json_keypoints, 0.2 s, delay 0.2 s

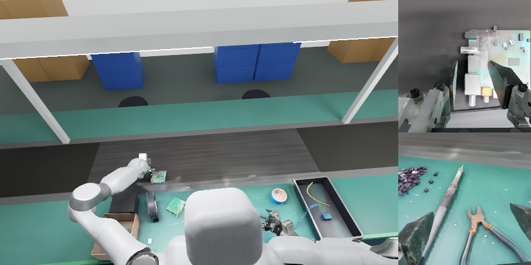R 292 -287 114, 77 28 -58, 34 -94 0, 87. L 641 337 43, 43 -4 -90, -9 -100 0, 35. Camera -124 46 1228, 68 -3 -73, -7 -100 -2
{"right": {"points": [199.9, -319.8, 183.5, 273.9, -236.4, 114.2, 310.3, -336.8, 114.4]}, "left": {"points": [589.3, 341.6, 151.8, 638.1, 309.9, 43.3, 642.9, 364.6, 43.4]}}

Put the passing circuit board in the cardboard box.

{"right": {"points": [200.0, -319.6, 183.7, 273.9, -235.7, 114.2, 310.6, -337.4, 114.5]}, "left": {"points": [597.1, 341.5, 120.8, 645.6, 312.4, 12.0, 650.0, 362.8, 12.3]}}
